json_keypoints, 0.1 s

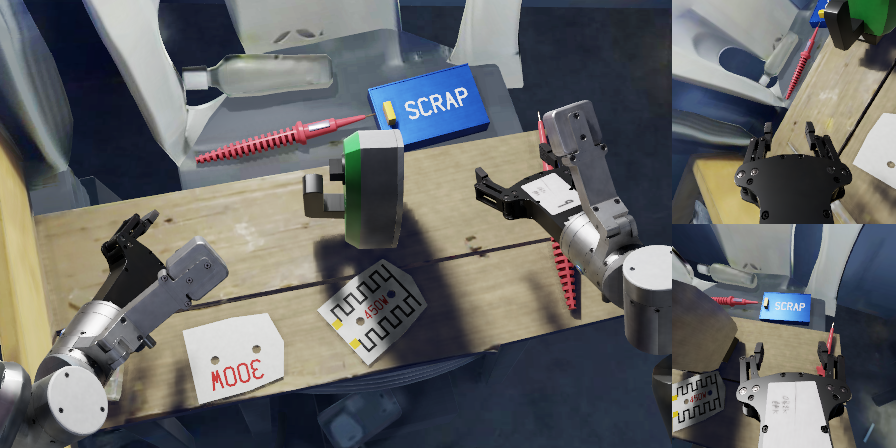R 461 -209 176, 80 16 -58, 17 -98 -3, 70. L 460 175 189, 71 -39 -58, -70 -47 -54, 43. Camera 124 68 1119, 32 -7 -95, -22 -97 0
{"right": {"points": [365.0, -228.7, 246.2, 452.9, -165.3, 177.8, 468.4, -253.7, 174.9]}, "left": {"points": [374.1, 222.2, 258.2, 437.9, 160.1, 171.8, 481.8, 189.4, 206.1]}}

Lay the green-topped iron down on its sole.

{"left": {"points": [378.7, 220.0, 261.6, 438.9, 157.5, 173.0, 483.9, 177.6, 211.5]}}
